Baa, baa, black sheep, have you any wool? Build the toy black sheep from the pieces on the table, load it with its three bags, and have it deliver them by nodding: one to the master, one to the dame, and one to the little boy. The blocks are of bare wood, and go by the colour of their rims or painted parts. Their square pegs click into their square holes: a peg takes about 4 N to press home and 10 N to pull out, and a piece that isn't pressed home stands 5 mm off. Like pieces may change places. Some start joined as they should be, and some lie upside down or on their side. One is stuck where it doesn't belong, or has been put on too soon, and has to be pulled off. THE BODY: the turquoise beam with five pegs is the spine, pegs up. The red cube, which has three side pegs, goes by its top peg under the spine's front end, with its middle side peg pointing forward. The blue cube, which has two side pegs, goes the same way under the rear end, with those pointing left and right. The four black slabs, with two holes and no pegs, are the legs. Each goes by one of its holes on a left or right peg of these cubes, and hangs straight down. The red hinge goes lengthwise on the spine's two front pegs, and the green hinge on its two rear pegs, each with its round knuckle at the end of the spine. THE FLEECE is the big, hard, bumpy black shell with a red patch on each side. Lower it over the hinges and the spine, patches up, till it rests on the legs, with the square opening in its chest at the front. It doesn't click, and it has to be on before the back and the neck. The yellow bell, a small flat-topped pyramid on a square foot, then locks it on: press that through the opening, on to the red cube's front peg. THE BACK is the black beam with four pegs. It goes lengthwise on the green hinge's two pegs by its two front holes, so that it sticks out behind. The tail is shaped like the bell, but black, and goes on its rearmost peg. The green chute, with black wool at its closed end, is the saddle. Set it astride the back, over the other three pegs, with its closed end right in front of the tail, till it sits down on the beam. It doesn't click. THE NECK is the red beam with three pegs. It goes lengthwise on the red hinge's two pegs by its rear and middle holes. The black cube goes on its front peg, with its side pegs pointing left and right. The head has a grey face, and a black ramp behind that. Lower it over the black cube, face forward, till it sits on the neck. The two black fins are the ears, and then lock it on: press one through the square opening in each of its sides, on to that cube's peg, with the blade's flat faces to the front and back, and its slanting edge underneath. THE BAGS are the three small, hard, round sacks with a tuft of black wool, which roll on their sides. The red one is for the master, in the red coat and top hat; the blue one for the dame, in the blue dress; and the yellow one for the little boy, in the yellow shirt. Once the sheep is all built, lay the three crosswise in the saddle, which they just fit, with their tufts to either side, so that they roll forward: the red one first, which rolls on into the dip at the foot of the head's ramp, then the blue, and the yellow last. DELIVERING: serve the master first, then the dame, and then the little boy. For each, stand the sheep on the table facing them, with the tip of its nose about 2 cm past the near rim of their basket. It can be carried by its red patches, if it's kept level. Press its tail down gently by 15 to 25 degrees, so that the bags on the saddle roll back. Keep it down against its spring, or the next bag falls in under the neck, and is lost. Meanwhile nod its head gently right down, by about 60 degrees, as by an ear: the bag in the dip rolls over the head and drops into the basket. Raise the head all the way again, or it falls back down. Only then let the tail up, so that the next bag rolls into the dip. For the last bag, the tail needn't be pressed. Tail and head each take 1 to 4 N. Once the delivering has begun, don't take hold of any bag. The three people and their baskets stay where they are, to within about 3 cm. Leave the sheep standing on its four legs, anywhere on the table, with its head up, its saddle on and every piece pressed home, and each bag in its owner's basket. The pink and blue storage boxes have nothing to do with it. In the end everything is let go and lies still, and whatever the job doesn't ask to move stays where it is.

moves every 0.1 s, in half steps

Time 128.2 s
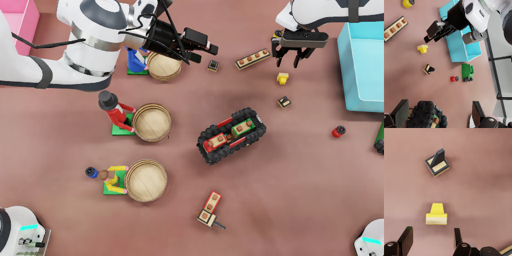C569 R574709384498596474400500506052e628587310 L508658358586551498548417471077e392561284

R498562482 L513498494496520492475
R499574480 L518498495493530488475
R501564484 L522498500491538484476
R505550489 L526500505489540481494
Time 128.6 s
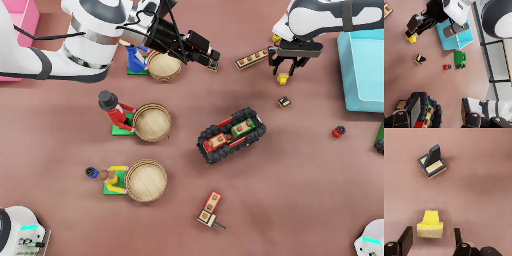C569 R573717381496596472400498506052e628590312 L510657355587547484540414467052e393563287

R509532494 L526502508489540481500
R509520497507502497500 L528502509489540481500
R510512499507502497500e507496497 L525500509492532483500
R510508499505500496500e508496498 L522498510494526487500
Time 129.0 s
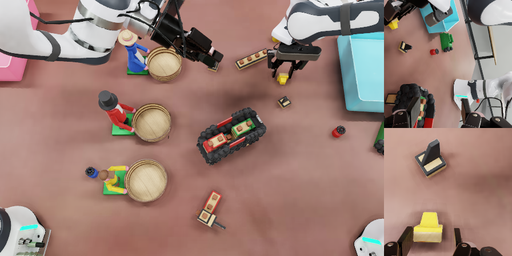C569 R573720381496596473400498505052e628591313 L513658354585539465528410466052e395569297

R509508497505502496500 L517494511498516489500
R505508496 L511490509500510493500
R505508496504504498493 L504488508500504493500
R503506495504502498493 L501488506501504496500
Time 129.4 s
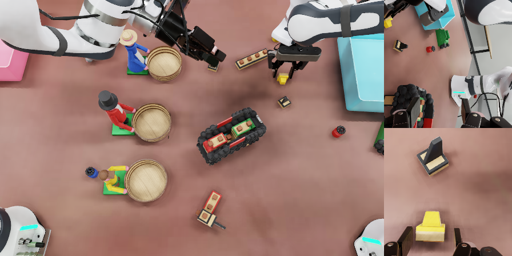C569 R573721381497596474400499505049e629591313 L515659355584537461524409466052e397572300

R503504495503502499493 L499488504
R502500497 L499488504
R501498498500500500460 L499492504
R503496499500500500460 L499496504
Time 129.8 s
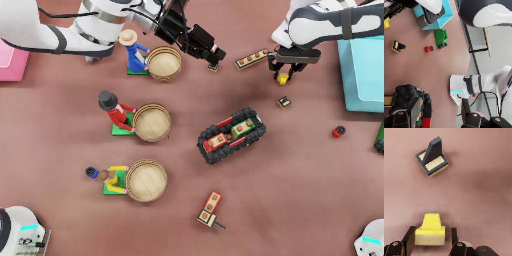C569 R573722381497597474400498506038e630591313 L514658355584536461523409465052e396572300

R502496501501500498460
R502496501501500498469
R502496501501500498469 L504502498
R501496498500500500469
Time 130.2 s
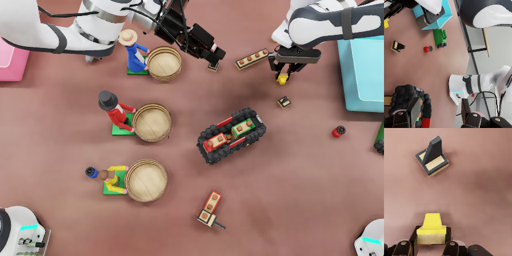C569 R573722381497597474400499506032e630591313 L514658356584536460522409466052e396573301

R501496498
R501496498
R501496498
hold
hold
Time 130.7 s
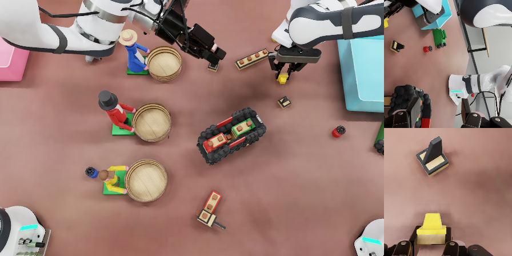C569 R574721381497597475400499506032e630591313 L515658356584535460522409466052e396573301

hold
hold
hold
R500492500
R500482500
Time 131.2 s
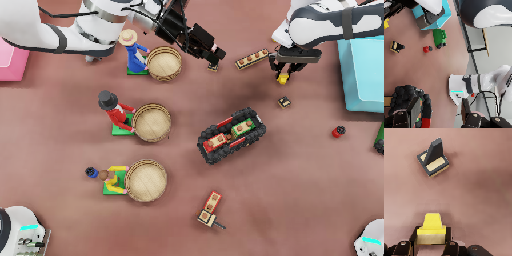C569 R574721381497597475400499506032e630590313 L515658356585535460522409465052e396573301

R500454500502504501490
R498430499501508503490
R488410489502518508490
R478400478503528514490
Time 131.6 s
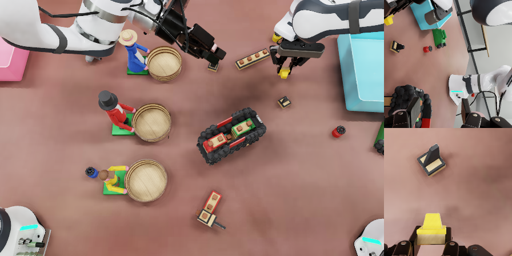C569 R573712382495597478401497510032e630586309 L515658356585535460522409465052e396573301

R474410473503530514490
R463420466504532515490
R452428461504534515490
R444438461504534515490
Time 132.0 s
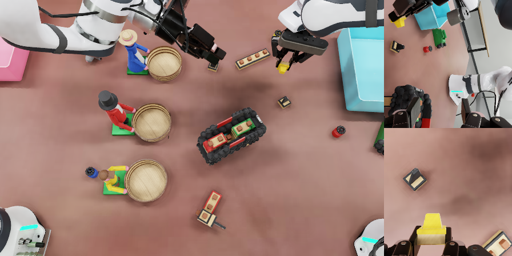C569 R567700378486597482404490525032e632577302 L515658356585535460522409465052e396573301

R438438459506534516490
R436436460506536516490
R441438463506534516490
R439434465506534516490
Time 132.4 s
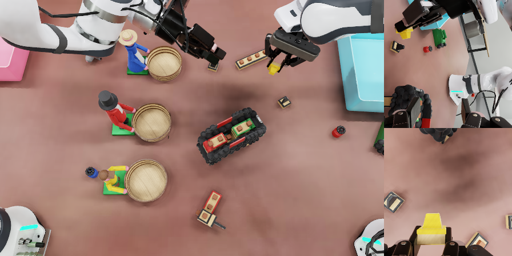C569 R558692372476596489410483540032e631570293 L515658356585536460522409465052e396573301

R438432466508534517490
R442434469507534514490
R440432467507534514490
R437430468509536516490
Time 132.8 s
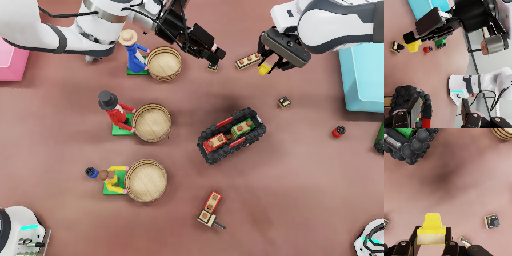C569 R549684367468595496419475554032e628564284 L515658356585536460522409465052e396573301

R439430472509534516490
R441428470509534516490
R438426471509536516490
R440428475508534513490
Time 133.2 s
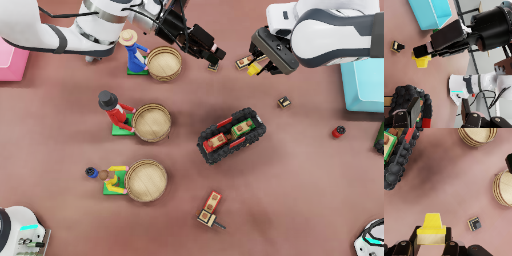C569 R540676362462592506431468565032e624559274 L515658356585536460522409465052e396573301

R443432477508530513490
R450436481507526512490
R454442486507522512490
R459448490505520511490
